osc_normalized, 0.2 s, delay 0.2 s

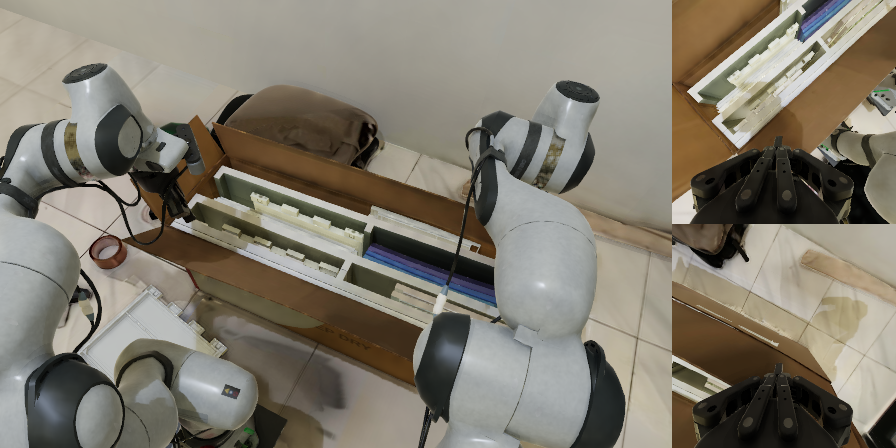R 596 -176 441, 0 4 -100, 47 -88 -4, 0. L 274 415 485, 4 -22 -98, -65 -75 14, 1. Camera -109 -115 1282, 52 25 -82, 44 -90 0

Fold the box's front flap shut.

[-0.109, -0.003, -0.085, 0.000, 0.000, 0.000, 1.00, -0.166, 0.043, -0.038, 0.076, 0.036, 0.101, 1.00]
